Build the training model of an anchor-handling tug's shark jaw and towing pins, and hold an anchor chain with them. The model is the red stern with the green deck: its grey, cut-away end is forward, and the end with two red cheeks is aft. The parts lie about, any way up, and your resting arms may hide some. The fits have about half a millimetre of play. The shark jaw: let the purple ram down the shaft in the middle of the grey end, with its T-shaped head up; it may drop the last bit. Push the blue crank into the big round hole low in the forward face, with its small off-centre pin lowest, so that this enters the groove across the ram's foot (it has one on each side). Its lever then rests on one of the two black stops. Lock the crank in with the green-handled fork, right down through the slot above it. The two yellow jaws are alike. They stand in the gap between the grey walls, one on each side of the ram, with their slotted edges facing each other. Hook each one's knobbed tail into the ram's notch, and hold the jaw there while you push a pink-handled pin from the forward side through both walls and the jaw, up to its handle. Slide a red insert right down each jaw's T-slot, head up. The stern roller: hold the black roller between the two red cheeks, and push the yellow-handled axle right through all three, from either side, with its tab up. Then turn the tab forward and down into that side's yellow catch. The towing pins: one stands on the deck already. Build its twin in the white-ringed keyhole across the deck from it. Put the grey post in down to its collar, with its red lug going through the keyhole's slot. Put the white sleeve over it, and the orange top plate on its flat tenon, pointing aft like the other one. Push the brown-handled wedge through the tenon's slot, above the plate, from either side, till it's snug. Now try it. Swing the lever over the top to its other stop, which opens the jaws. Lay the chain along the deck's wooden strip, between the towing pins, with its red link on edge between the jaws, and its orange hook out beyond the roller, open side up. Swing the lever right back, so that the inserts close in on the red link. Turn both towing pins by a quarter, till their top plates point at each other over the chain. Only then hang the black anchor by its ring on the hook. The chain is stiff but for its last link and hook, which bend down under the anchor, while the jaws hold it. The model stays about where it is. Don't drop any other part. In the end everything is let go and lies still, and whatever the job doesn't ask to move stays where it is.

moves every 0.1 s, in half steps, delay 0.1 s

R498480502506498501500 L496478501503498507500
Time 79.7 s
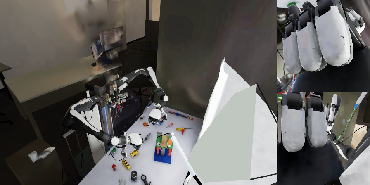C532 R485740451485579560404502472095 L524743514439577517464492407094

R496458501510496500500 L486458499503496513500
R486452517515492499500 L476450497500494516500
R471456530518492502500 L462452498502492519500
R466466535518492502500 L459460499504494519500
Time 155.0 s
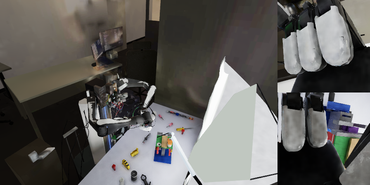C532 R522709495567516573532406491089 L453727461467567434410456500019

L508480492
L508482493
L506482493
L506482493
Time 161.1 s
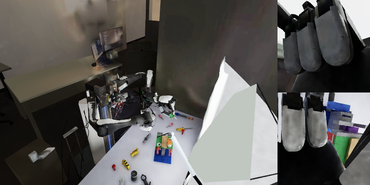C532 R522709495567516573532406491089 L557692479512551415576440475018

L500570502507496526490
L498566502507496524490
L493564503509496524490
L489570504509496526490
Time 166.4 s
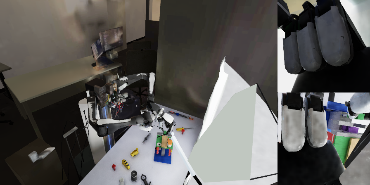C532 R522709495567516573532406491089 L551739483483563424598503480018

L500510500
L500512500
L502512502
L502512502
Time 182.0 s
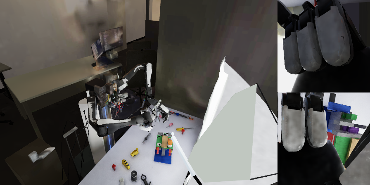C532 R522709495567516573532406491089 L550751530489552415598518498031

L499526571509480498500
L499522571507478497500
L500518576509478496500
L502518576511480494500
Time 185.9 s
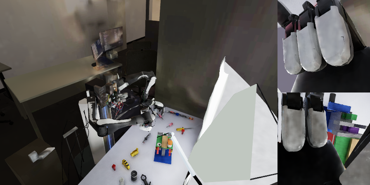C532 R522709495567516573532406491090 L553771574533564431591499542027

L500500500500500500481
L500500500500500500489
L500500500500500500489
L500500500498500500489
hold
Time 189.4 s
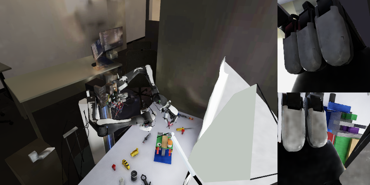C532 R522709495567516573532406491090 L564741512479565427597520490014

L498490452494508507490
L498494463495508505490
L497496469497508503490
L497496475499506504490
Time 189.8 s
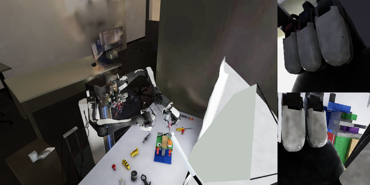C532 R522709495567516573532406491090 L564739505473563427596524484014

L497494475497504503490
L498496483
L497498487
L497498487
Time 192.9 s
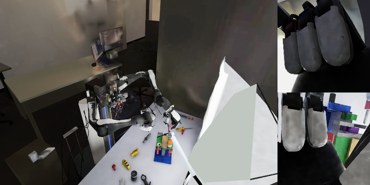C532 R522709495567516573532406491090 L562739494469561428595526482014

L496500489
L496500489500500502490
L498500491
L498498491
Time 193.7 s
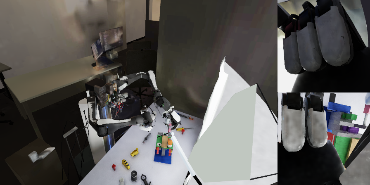C532 R522709495567516573532406491090 L561739492468561427594528482014

hold
R493500505503500503460
R487500512508502508460
R479496520517502514460
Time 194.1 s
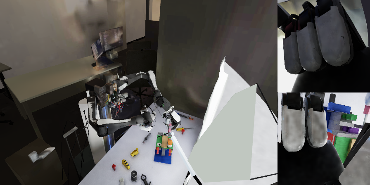C532 R522709495567516573532406491081 L561739492468561427594528482014

R472496527523502517470
R469492530526504522483
R466490533527506524493
R468486532529506527500
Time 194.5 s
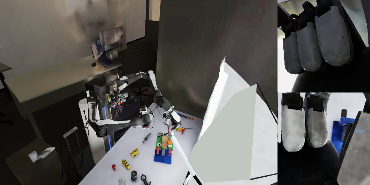C532 R518707500567512573542412476036 L561739492468561427594528482014

R469484528529504527500
R472482525529504527500
R473482523527506526500
R475482519527506526500
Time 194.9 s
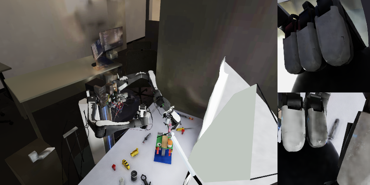C532 R513703506568509573555428458036 L561739492468561427594528482014

R478482518527506526500
R483482513527508528500
R483480511527508528500
R486480507527508528500
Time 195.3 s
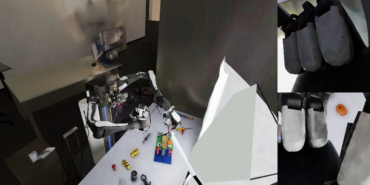C532 R509699510570508571564449443036 L561739492468561427594528482014

R489480506527508528500
R491482504527508528500
R493482503525508528500
R496484499524508530500
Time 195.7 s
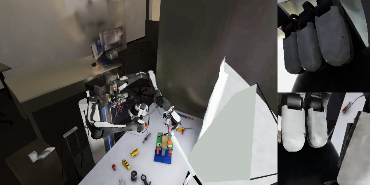C532 R507693511573509568568477430036 L561739492468561427594528482014

R499484496526508530500
R499486494524508530500
R500488492524508530500
R502488490525508528500
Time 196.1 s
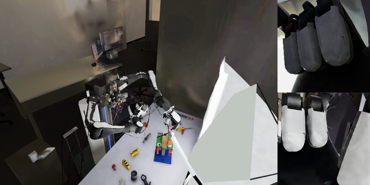C532 R508690510575512565565504425036 L561739492468561427594528482014

R505492489524510530500
R505494487524510530500
R505494485524510530500
R508498483524508530500
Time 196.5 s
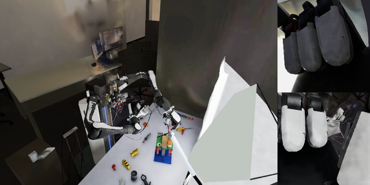C532 R510687508576516563557530424036 L561739492468561427594528482014

R510500482522510529500
R511504480522510529500
R509504479524510530500
R511508478524510532500
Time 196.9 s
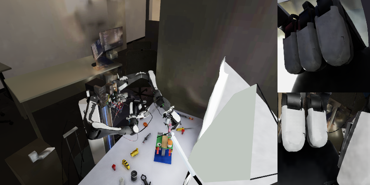C532 R512687504577521561543553427036 L561739492468561427594528482014

R509510477524510532500
R509512475522510529500
R510516474522510529500
R510520472522512529500
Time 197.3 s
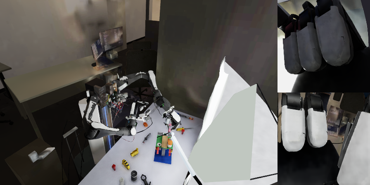C532 R515688499576528559525572435036 L561739492468561427594528482014

R508522471522512529500
R506524473524510530500
R504524470524510530500
R504528470522512529500
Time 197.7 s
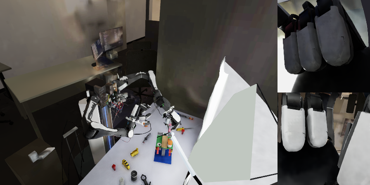C532 R518693493574533558504585447036 L561739492468561427594528482014

R503530468522514529500
R501534469524512530500
R499536469522512529500
R497540467522514529500
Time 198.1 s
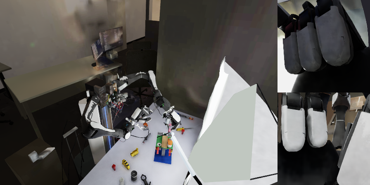C532 R519699486572539558481591462036 L561739492468561427594528482014

R495540466522514529500
R491544467522514529500
R489544467522514529500
R485548466522516529500
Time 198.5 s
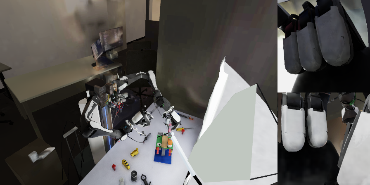C532 R518707480569544557460589480036 L561739492468561427594528482014

R483550466520516529500
R478552469522516529500
R476552468522516529500
R472552467520516529500
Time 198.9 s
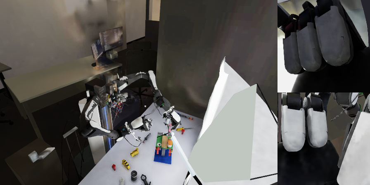C532 R515717473566549557441581499036 L561739492468561427594528482014

R470554467521518527500
R464556468521520527500
R462556469520518529500
R459556471520518529500
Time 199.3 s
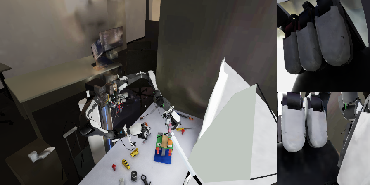C532 R510727466564553556428567519036 L561739492468561427594528482014

R458556468519520527500
R471534481511512517500
R469534485511512517500
R462542479516516522500
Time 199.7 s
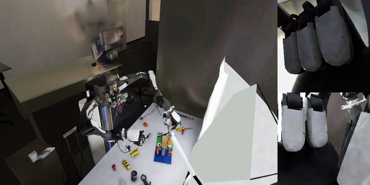C532 R503736461562557555422553533036 L561739492468561427594528482014

R469534483513512517500
R467534484510514519500
R459542483515518524500
R468532489511512517500
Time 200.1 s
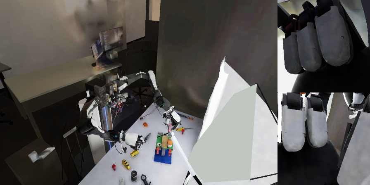C532 R498742458560558554420541544036 L561739492468561427594528482014

R470530489509512516500
R470530489513514517500
R472528490513514517500
R473524492511514517500
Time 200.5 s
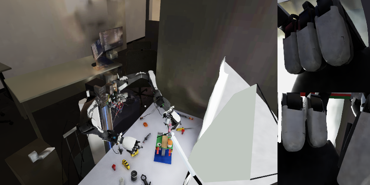C532 R492749455559561554421527556036 L561739492468561427594528482014

R477518493509514514500
R480516496510512512500
R484514497508510510500
R490508498505506507500
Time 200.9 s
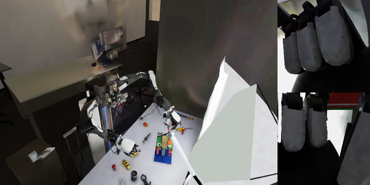C532 R487754453557563552426514565036 L561739492468561427594528482014

R494506501505506507500
R492508500506508510500
R492508500506510510500
R492506500504508509500
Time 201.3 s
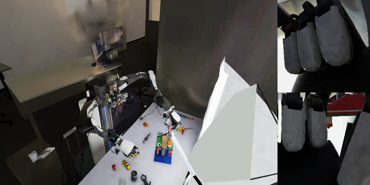C532 R485756452557565551429507570036 L561739492468561427594528482014

R496504501507508508500
R497504503507508508500
R500502502503504505500
R501498504
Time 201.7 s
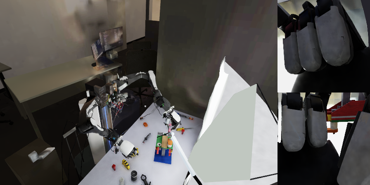C532 R484757452556566550432501574036 L561739492468561427594528482014

hold
hold
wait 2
R502516502
R503530503
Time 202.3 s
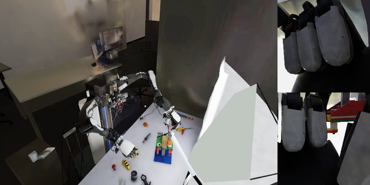C532 R484757453556566550433501574036 L561739492468561427594528482014

R503536505
R499528504
R502522502
R502520500
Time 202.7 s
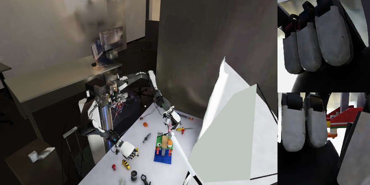C532 R485762453555566550433500574036 L561739492468561427594528482014

R502520500
R502520502
R500514502
R500514502
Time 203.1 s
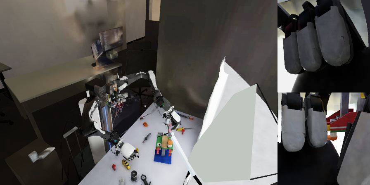C532 R485765453555567550433500574036 L561739492468561427594528482014

R500516500
R500514500
R500508500500500500466
R500504500500500500466
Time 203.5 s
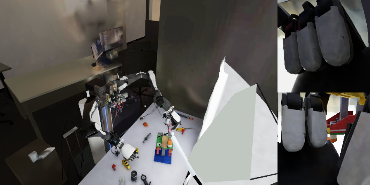C532 R485767453555567550433500574036 L561739492468561427594528482014

R500502500500500500481
R500502500500500500489
R500502500500500500489
R500502500500500500489
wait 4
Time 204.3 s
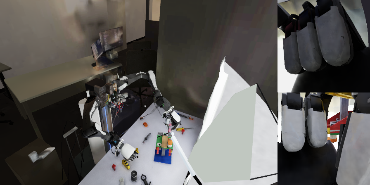C532 R485767453556566550433500574015 L561739492468561427594528482014

R502488500498498500490
R502474498494496499490
R502470498487490495490
R504470499479484491490
R510466502475480491490
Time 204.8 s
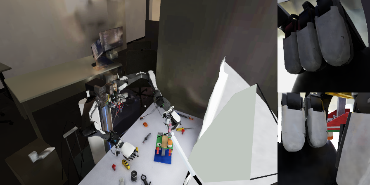C532 R486764453554569549429506570015 L561739492468561427594528482014

R515462505474478490490
R521458509474478490490
R523458509474478490490
R526454510474476490490
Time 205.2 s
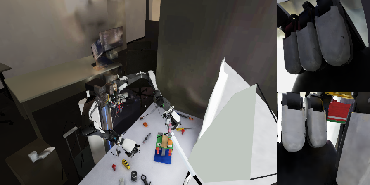C532 R488758454550575543420522555015 L561739492468561427594528482014

R529452508474476490490
R531450507474476490490
R533448507474476488490
R535448508474476488490
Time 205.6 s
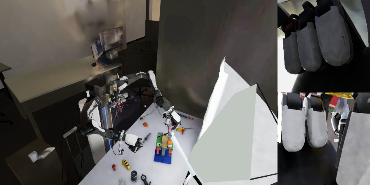C532 R493750455547580536413536535015 L561739492468561427594528482014

R538448506474476490490
R540448505472476490490
R542448503472476490490
R544448504472476490490
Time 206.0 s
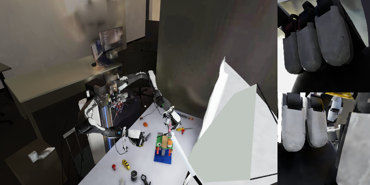C532 R499743457547584529412545514015 L561739492468561427594528482014

R544448504472476490490
R546448504472478490490
R549448502472478490490
R551448509472476490490
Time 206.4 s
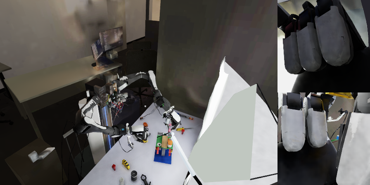C532 R508734459547586521414550489015 L561739492468561427594528482014

R553450510472476490490
R555452510472476490490
R558454509472476490490
R561454511472476488490
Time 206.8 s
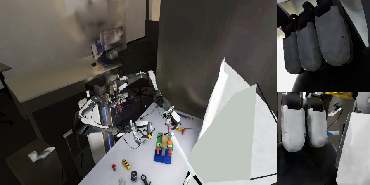C532 R517725461550586512421550464015 L561739492468561427594528482014

R563456512472476488490
R565458512472478490490
R567460513470478489490
R568462515470478487490
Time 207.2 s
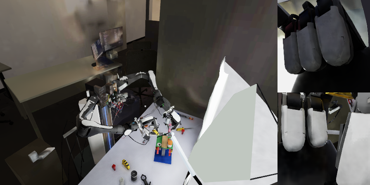C532 R530717463554584503434545440015 L561739492468561427594528482014

R571466513468478487490
R570470515468478487490
R572472516469478485490
R569478519469478485490
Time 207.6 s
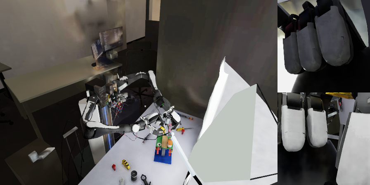C532 R542713466560580495448534422015 L561739492468561427594528482014

R565482522469478485490
R556490523470476487490
R549494521472478488490
R532494513481486492490
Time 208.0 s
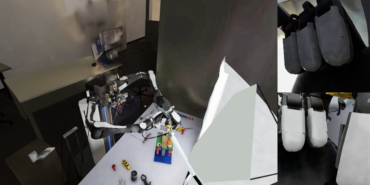C532 R553711469567574489463520409015 L561739492468561427594528482014

R524500511481486494490
R523504509477482491490
R519502506483486492490
R511506505489490495490
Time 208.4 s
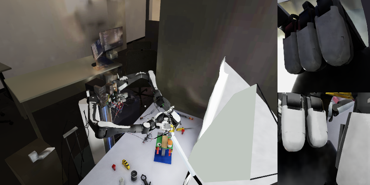C532 R558712471572568486473508404015 L561739492468561427594528482014

R505510505486488497490
R501510504488490497490
R502508502494496499490
R502508500
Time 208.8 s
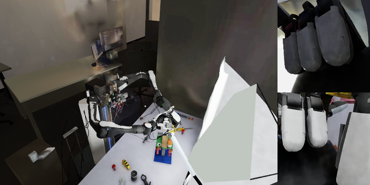C532 R559714471574566485480501402015 L561739492468561427594528482014

R502510498
R503510497
R500506498
hold
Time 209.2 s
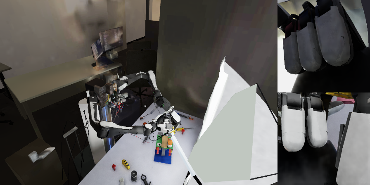C532 R559716471574565485480500402015 L561739492468561427594528482014

hold
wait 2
R502500500499502496490
R502504498495502495490
R501512496495502497490
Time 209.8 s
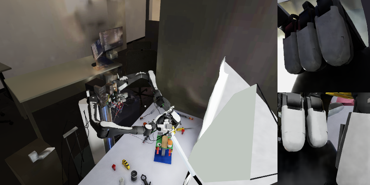C532 R560716470575564483479499402015 L561739492468561427594528482014

R500512498
R499512504
R499512506
R499510504
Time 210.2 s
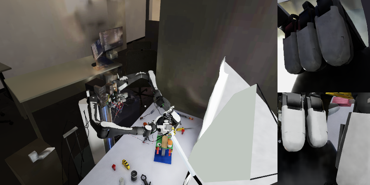C532 R560718470576562482479498402014 L561739492468561427594528482014

R499512504
R500506502
hold
hold
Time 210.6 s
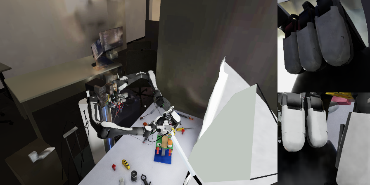C532 R559720471576563482479498402014 L561739492468561427594528482014

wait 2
R501492494
R502482492
R504486493
R503494497498500500490
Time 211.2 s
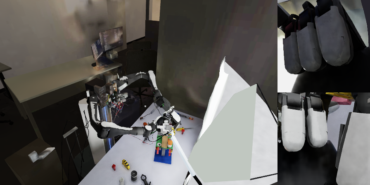C532 R559719471575563483479498402014 L561739492468561427594528482014

R500504500
R500506502
R500508502
R500508502
